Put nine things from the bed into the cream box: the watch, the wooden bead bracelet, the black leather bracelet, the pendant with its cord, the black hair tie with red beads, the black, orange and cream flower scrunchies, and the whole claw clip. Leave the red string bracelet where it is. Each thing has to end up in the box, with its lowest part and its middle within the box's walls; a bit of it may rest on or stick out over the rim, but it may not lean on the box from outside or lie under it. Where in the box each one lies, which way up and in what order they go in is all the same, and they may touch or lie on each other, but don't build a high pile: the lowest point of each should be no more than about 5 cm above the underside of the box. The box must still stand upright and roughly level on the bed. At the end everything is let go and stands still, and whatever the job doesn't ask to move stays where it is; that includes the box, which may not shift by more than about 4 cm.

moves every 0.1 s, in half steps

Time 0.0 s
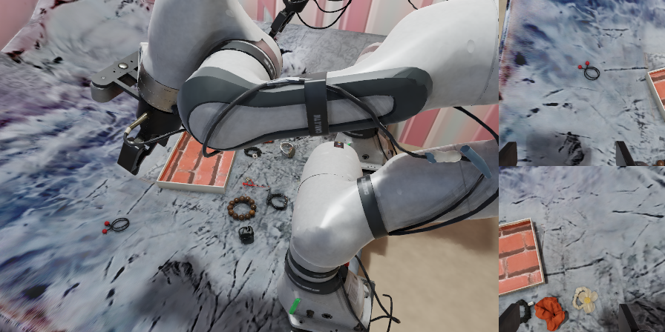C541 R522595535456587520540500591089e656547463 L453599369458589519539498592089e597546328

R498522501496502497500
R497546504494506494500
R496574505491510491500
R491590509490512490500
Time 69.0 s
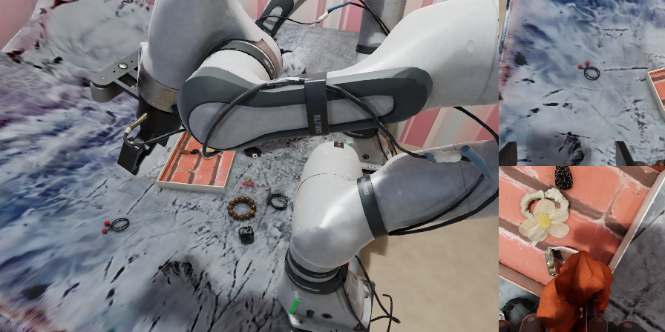C541 R480665509498600499465501594033e571524493 L453599369458589519539498592089e597546328

R395524505503484494490
R410524507503486496490
R408534508503486496490
R406542508504486495490
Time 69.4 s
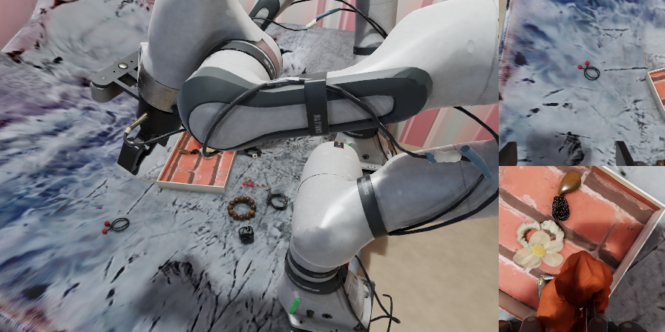C541 R469665508498600498460501592033e564527495 L453599369458589519539498592089e597546328

R399548508504484495490
R415546508504488495490
R418562509504486495490
R426574511504486495490
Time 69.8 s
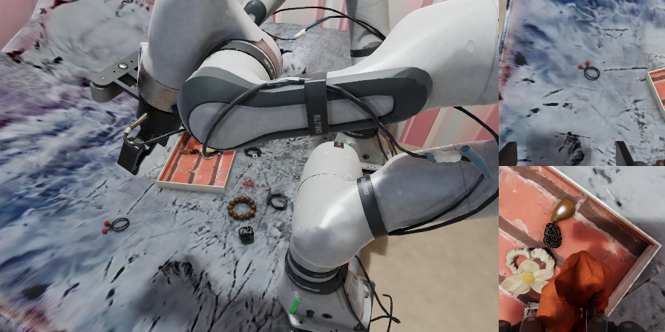C541 R457669506498600498454501589033e554534497 L453599369458589519539498592089e597546328

R429580512504486495490
R442572511504488495490
R455570514504492495490
R465566515505494497490
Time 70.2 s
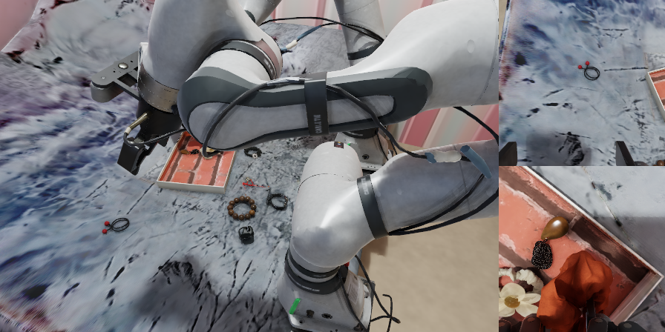C541 R451677506500600498450502587033e546540499 L453599369458589519539499592089e597546328

R472562516505496497490
R476558515506496499490
R479554516504498500490
R480544518505498502490
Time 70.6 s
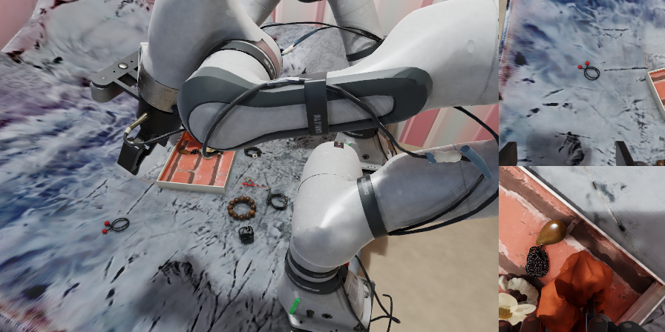C541 R450681505501600498449503586033e543543500 L453599369458589519539498592089e597546328

R480542518505498502490
R481542520506498503490
R481544520506498503490
R483546519506498503490
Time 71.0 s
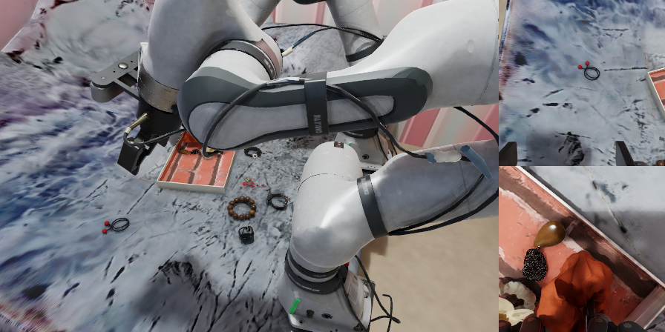C541 R450684505502600497449503586033e542544500 L453599369458589519539498592089e597546328

R483542519506498503490
R484536520506498503490
R484532520506498503490
R484528520506498503490
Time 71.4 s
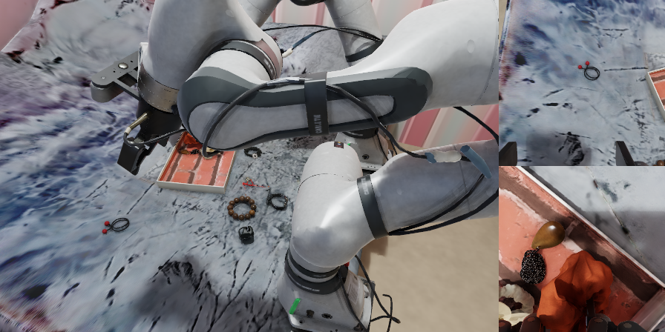C541 R450685505502600497449503586033e541545500 L453599369458589519539498592089e597546328

R484528520506498503540
R484528520506498503540
R486526517505500502540
R490520510504502500533
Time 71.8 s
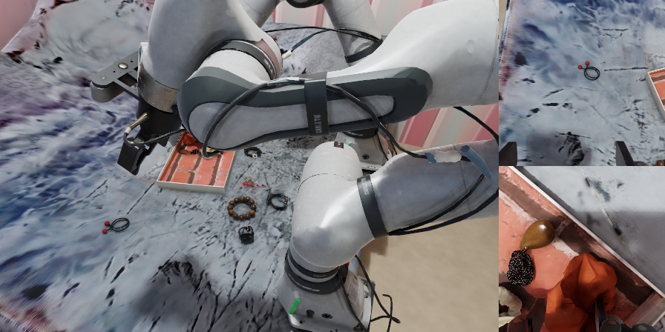C541 R448687507500600499447501585050e540546501 L453599369458589519539498592089e597546328

R493510504503502501524
R496502500502504499516
R500498500500504500507
R502494499
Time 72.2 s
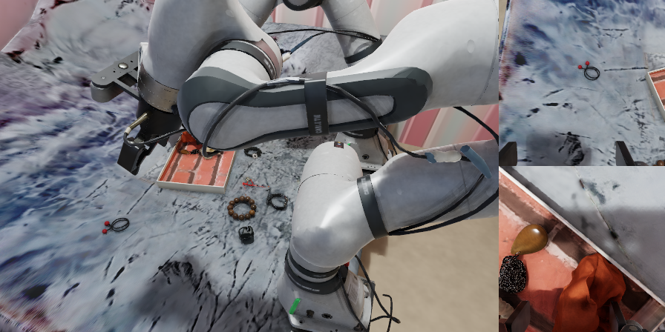C541 R447689508500600500448500585075e538548501 L453599369458589519539498592089e597546328

R504494500
R504496500
R506496499
R506496499
R506496499
R506496499
R506496499
R506496499
R506496499
R506496499
R506496499
R506498499
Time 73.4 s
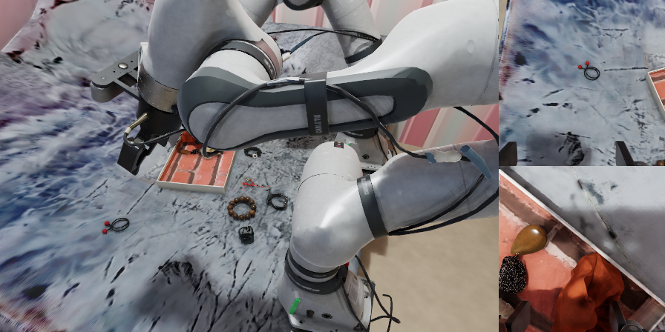C541 R447689508500600500449500586075e538548501 L453599369458589519539498592089e597546328

R506498499
R504500500
hold
hold
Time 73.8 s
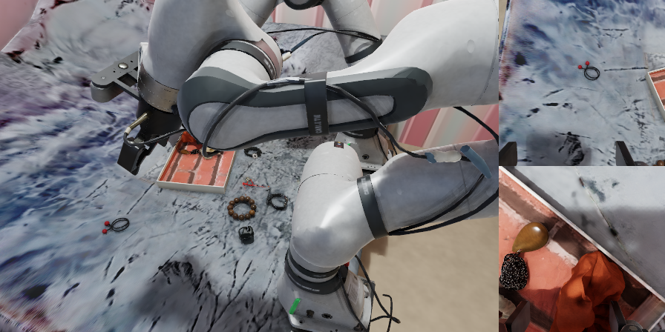C541 R448689508500600500449500586075e539547500 L453599369458589519539498592089e597546328

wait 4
R498476497
R498452497
R503410496500510500500
R507376496500522500500
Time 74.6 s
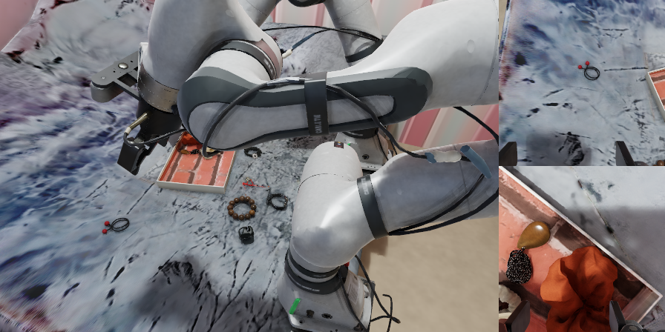C541 R448684508501600500449500586075e540545500 L453599369458589519539498592089e597546328

R529358491498534501462
R554352486498542501462
R581402480498542501465
R600452479501540502475
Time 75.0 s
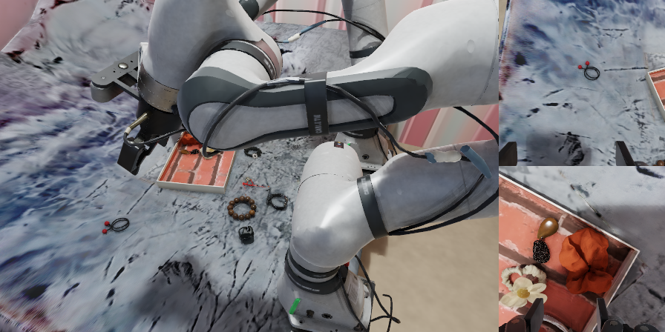C541 R453663507501600500468500595048e553534497 L453599369458589519539499592089e597546328

R609494478500536500484
R582512482501526502494
R571524484500526504500
R567528485499528507500
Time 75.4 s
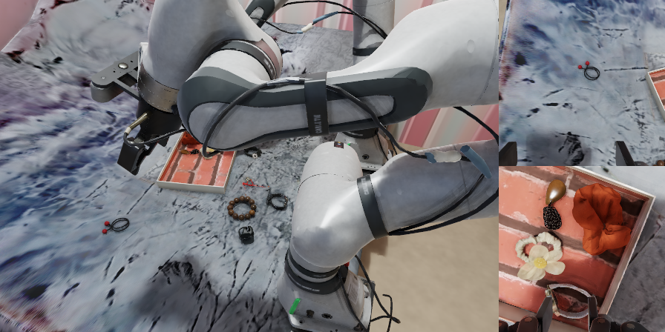C541 R468664505504600500481501598037e561529494 L453599369458589519539499592089e597546328

R574532484500532509500
R558524489500524509500
R559522488502526508500
R561522487502528508500
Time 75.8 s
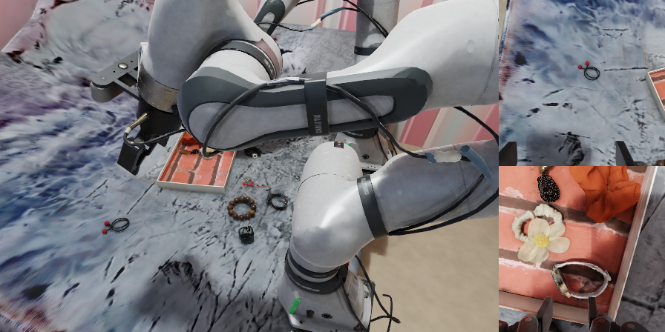C541 R478669503504600500492501600037e565527493 L453599369458589519539499592089e597546328

R569526484502530508500
R554520486500524509500
R558520486500524509500
R560522485500528509500
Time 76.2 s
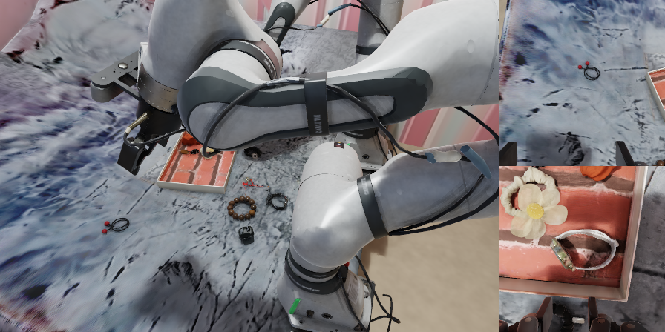C541 R490674501504600500507500600037e570525492 L453599369458589519539499592089e597546328

R567526485502530508500
R551518488502524508500
R546518488502522508500
R537514489500520509500
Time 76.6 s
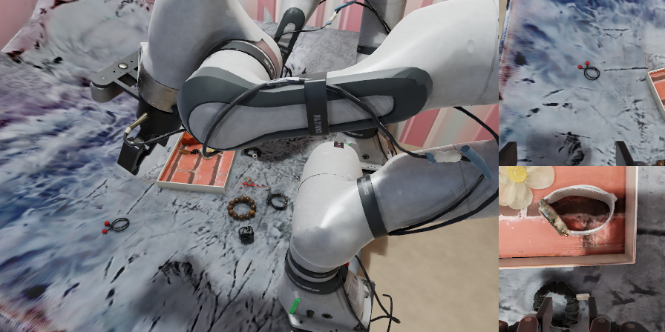C541 R499678500504600500517500598037e572524491 L453599369458589519539499592089e597546328

R532514491500520509500
R527512492500518509500
R517508493502514508500
R508506493502510508500
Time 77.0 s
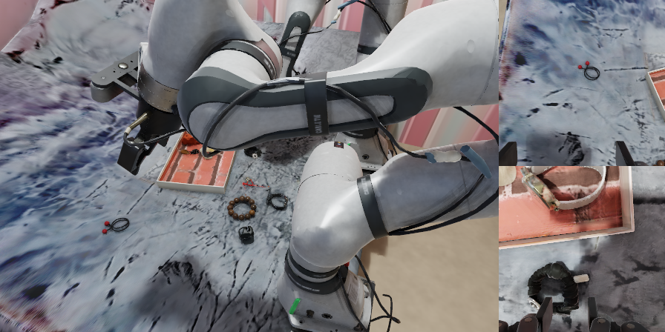C541 R507682499504600499526500596037e573523491 L453599369458589519539499592089e597546328

R502506495502508508500
R498506497500506509500
R496506497500506509500
R495508498502506508500
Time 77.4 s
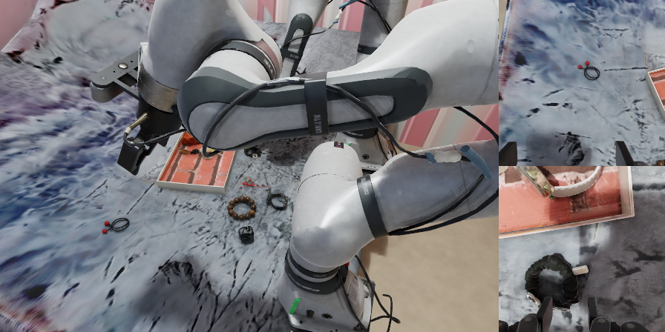C541 R510683498503600499529500596037e573523491 L453599369458589519539499592089e597546328

R495510498502506508500
R490508499502504508500
R487506498501502506500
R483504498501500506500
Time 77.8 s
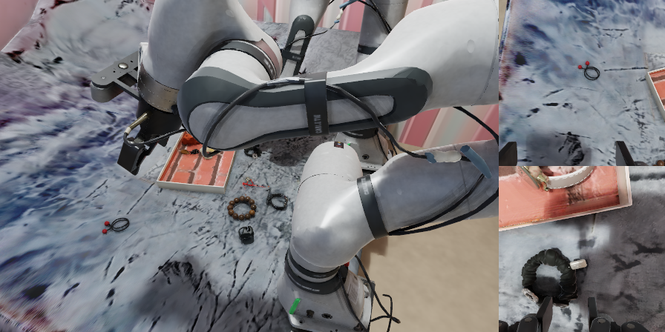C541 R511684498503600499531500595037e573523490 L453599369458589519539499592089e597546328

R479502500501500506500
R479502500501500506500
R479502500501500506500
R483502498
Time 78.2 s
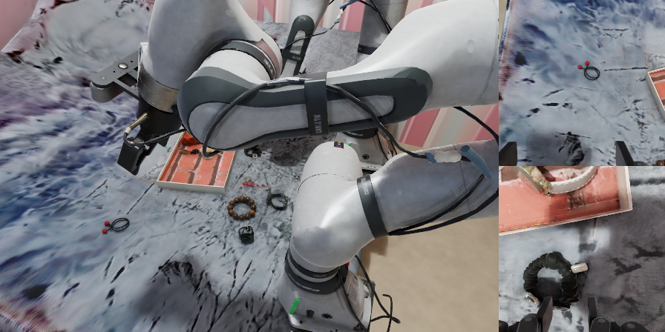C541 R510684498501600500531500595037e573523490 L453599369458589519539499592089e597546328

R488504500
R493504499
R494502501
R497500502
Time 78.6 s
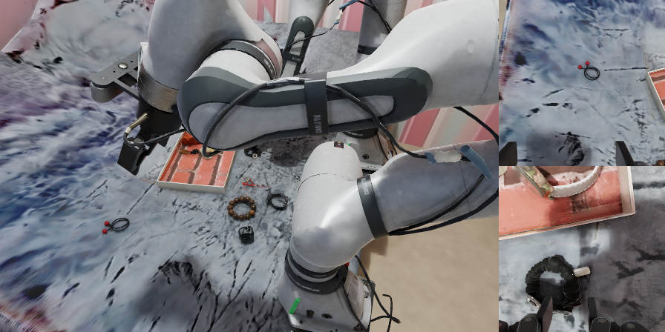C541 R509685497500600500531500595037e572524490 L453599369458589519539499592089e597546328

R497500502
hold
hold
hold
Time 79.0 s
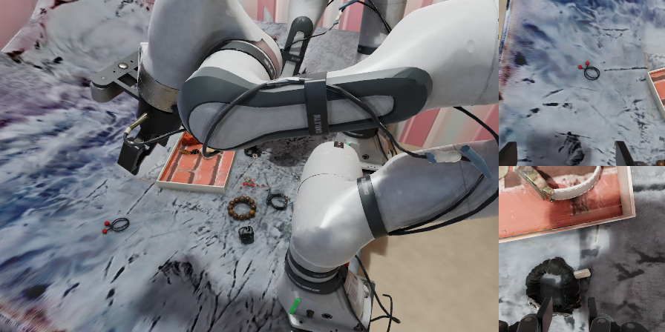C541 R509685498500600500531500595037e572524491 L453599369458589519539499592089e597546328

hold
hold
R497510506500506500500
R492520511500512500500
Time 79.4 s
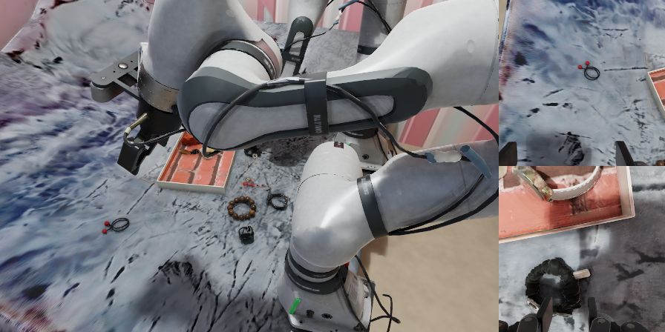C541 R509685498500600500532500595037e571524491 L453599369458589519539499592089e597546328

R494528510500510500500
R494536506500508500500
R497534502
R496532500
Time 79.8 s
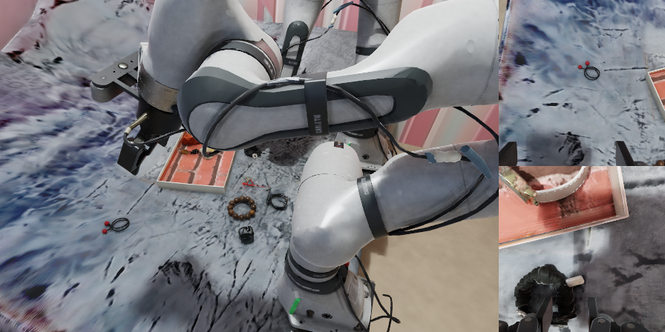C541 R508688499501600500536500593037e567526492 L453599369458589519539499592089e597546328

R495524498
R495518498
R496512497
R496506497
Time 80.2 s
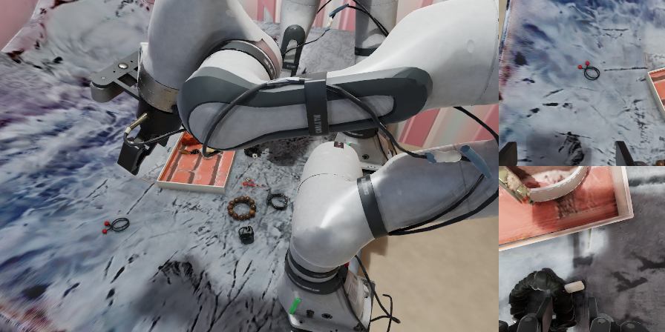C541 R508692499501600500536500593037e564527493 L453599369458589519539499592089e597546328

R497502499501500502486
R497500499501500502486
R497500499501500502475
R497500499501500502485
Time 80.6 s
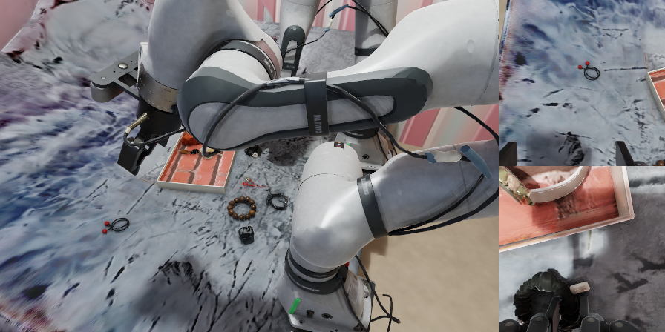C541 R508692499501600500536500593019e563528493 L453599369458589519539499592089e597546328

R499500498501500502477
R499500498500500500485
R502500499500500500487
R502500499500500500487
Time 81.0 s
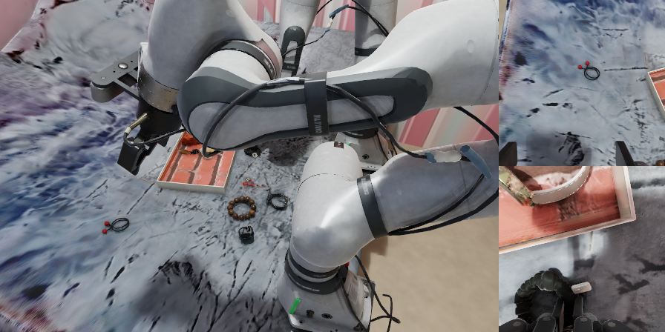C541 R508692499500600501536499593013e563527492 L453599369458589519539499592089e597546328

R502490499500500500487
R502478499
R499454498
R495432496
R484408488
R474392478
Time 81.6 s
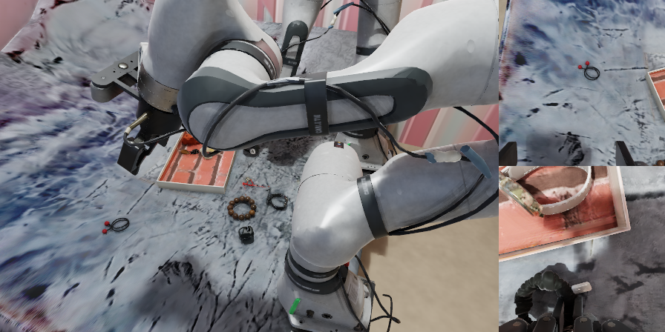C541 R505686499499600501536499593013e568525491 L453599369458589519539499592089e597546328

R480412477
R491438480
R506466483
R514484488495502496490
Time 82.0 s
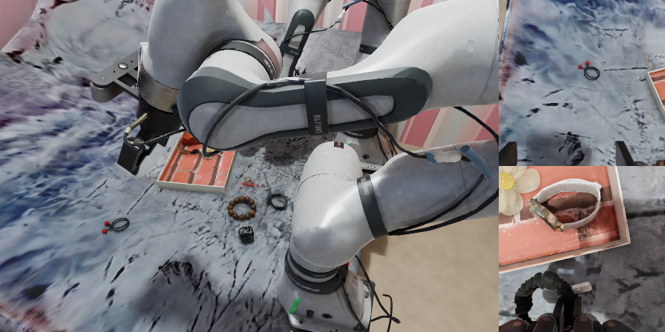C541 R502678498498600502535499593013e576522489 L453599369458589519539499592089e597546328

R514490488495502496490
R511490491
R507490496
R504492500
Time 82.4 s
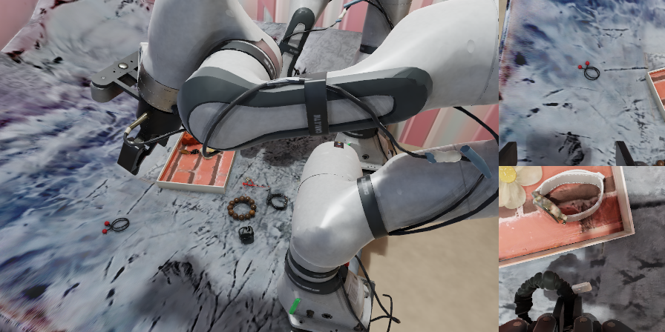C541 R503677496500600500537500593013e577522489 L453599369458589519539499592089e597546328

R504496503
R505498504
R503502505
R502502503
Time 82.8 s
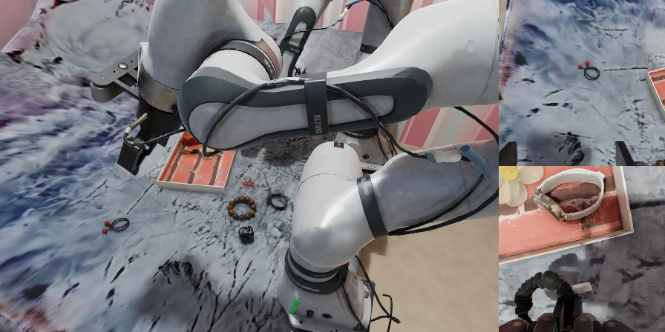C541 R503676496500600500536500593013e578522489 L453599369458589519539499592089e597546328

hold
hold
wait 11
R486482496
R475464489
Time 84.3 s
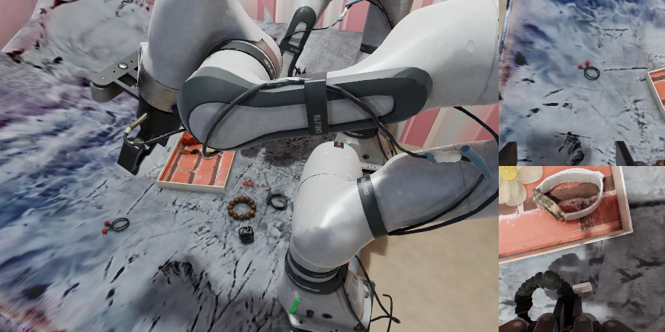C541 R503676496500600500536500593012e579522488 L453599369458589519539498592089e597546328

R451460474500498500490
R435462461
R426470454
R420486446500500496490
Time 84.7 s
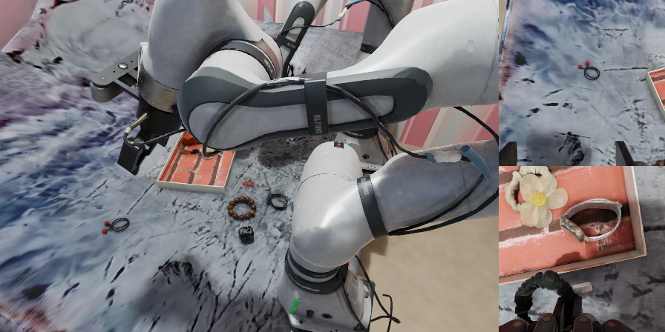C541 R494670492497600500533501594012e578522488 L453599369458589519539498592089e597546328

R416504444499500494490
R412518444501500493490
R431524458500502491490
R430528461502502492490
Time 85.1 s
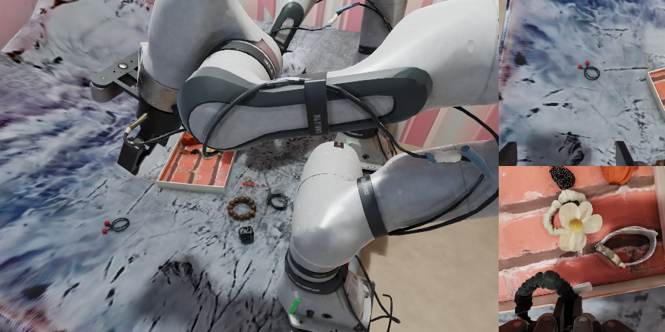C541 R483670485497600499532502595012e571524487 L453599369458589519539498592089e597546328

R427530463502500492490
R417530457505500493490
R432528464505500493490
R430530464505500493490
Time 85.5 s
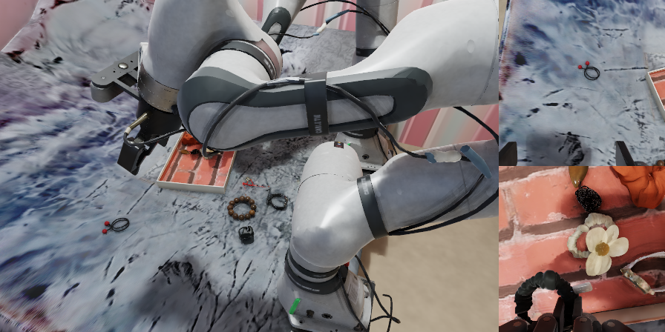C541 R473672479497600498531503595012e563528487 L453599369458589519539498592089e597546328

R427532463505500493490
R418532459505500493490
R431530467505500493490
R429534466505500493490
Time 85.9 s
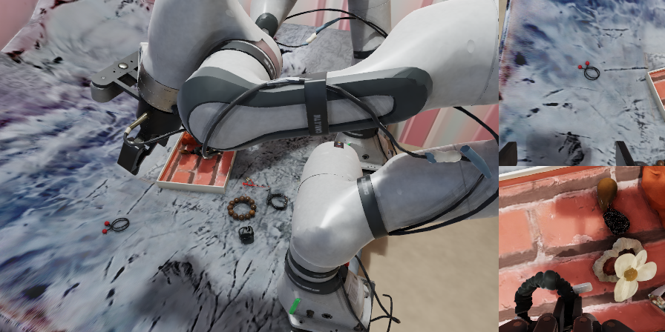C541 R463674473497600498530503595012e554532486 L453599369458589519539498592089e597546328

R426538466506500494490
R417540461506500494490
R434536468506500494490
R432544469506500494490
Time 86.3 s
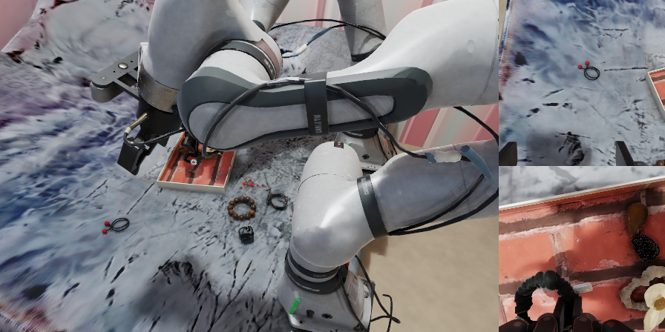C541 R453677467497600497529504596012e547538485 L453599369458589519539498592089e597546328

R433548471508500493490
R434548472508500493490
R444544478508502493490
R456546486509502495490
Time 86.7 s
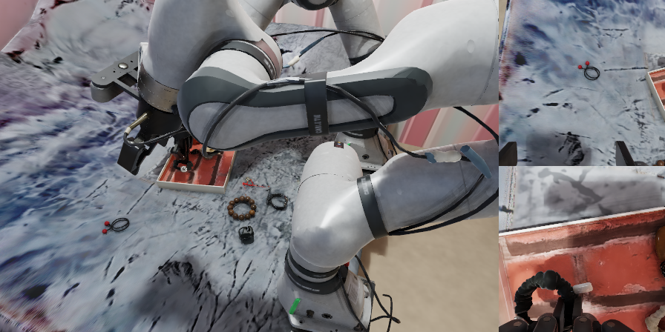C541 R445681462498600496529504596012e540544484 L453599369458589519539498592089e597546328

R464548493509502495490
R473546497509502495490
R477544499510502494490
R479540500510502494490
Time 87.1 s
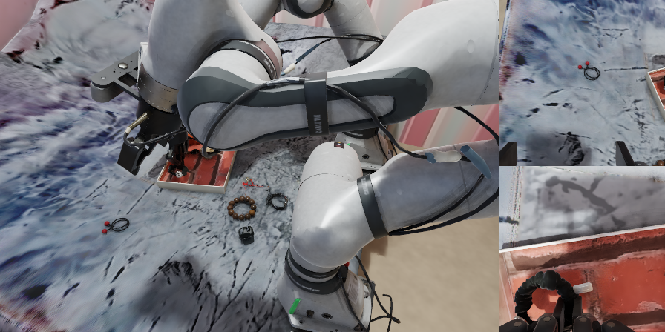C541 R441685460498600496529505596012e536549483 L453599369458589519539498592089e597546328

R486532503510502494490
R491532505510502494490
R496532509511502496490
R497534511511502496490
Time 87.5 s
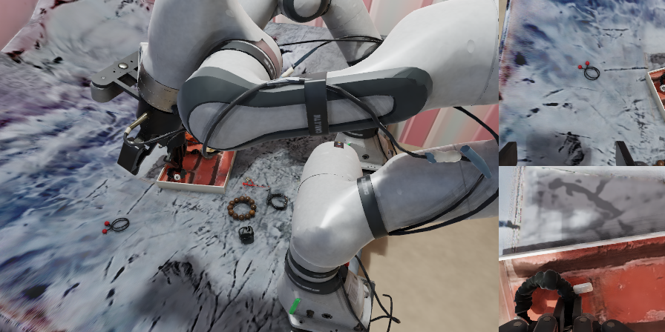C541 R440687459499600496529504596012e534551483 L453599369458589519539498592089e597546328

R499534510510502497490
R497530511510502497490
R497524511510502497490
R494520510511502499490
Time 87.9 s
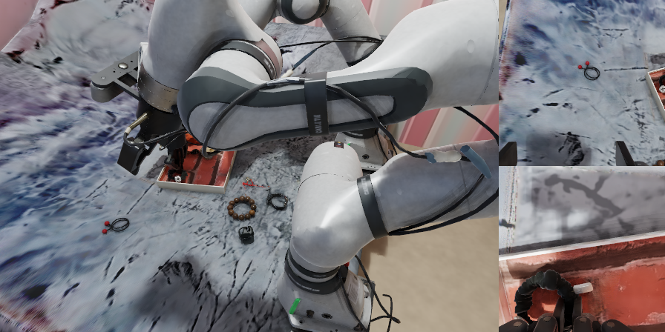C541 R440689460499600496529504596012e533552483 L453599369458589519539498592089e597546328

R496518509511502499490
R496518509511502499520
R496518509511500499520
R497516506508500498520
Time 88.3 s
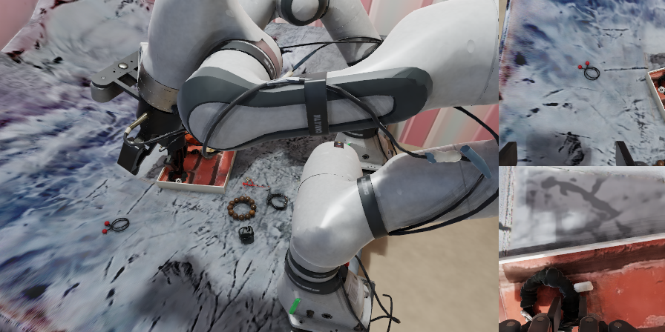C541 R440690460499600499529502596025e533553482 L453599369458589519539498592089e597546328

R498512505505500497511
R500506504
hold
R501496502
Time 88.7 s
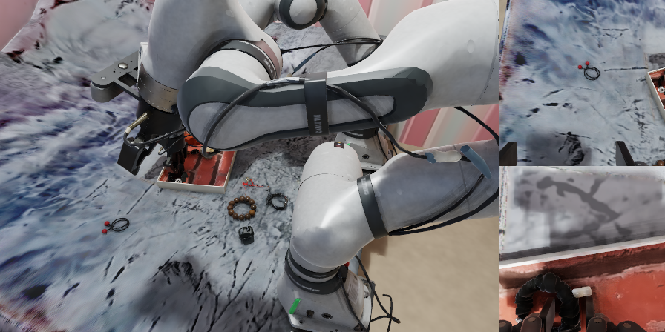C541 R439692461500600501529499596032e532554481 L453599369458589519539498592089e597546328

R503496501
R503498498
R503498498
R503498498
R503498498
R503498498
R503498498
R503498498
R503498498
R503498498
R503498498
R503498498
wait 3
R504498503
hold
hold
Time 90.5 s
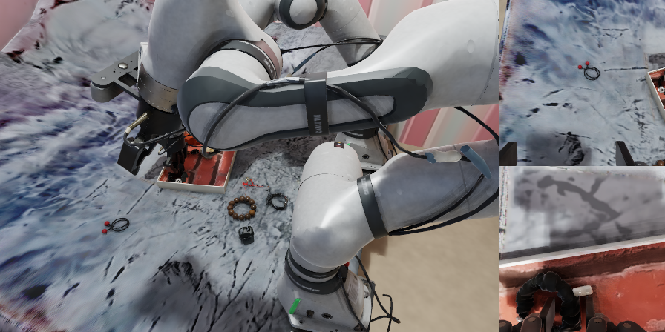C541 R439692461500600501529499596032e532554481 L453599369458589519539498592089e597546328

hold
hold
hold
hold
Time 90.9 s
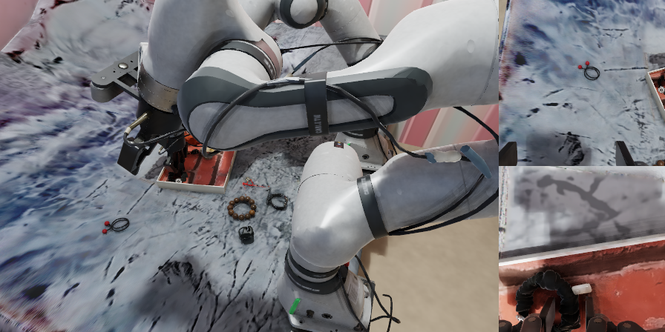C541 R440691461500600501529499596032e532554481 L453599369458589519539498592089e597546328

hold
hold
hold
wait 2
R498478497 L512520505495504496489
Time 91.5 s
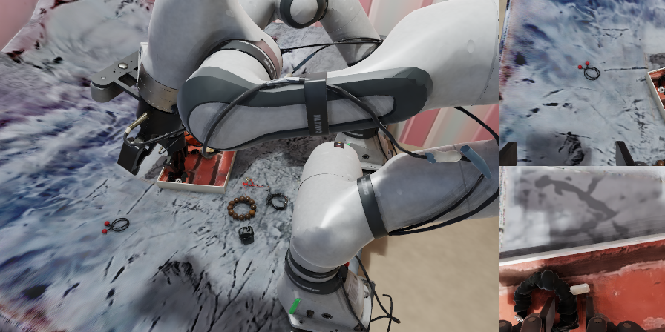C541 R440691461500600501529499596032e533553481 L453599369458589519539498592088e597546328

R499452498 L525538511492506493489
R500424500 L538562520487510489491
R504404503 L548578524483512486500
R508396502 L552584524481514486500
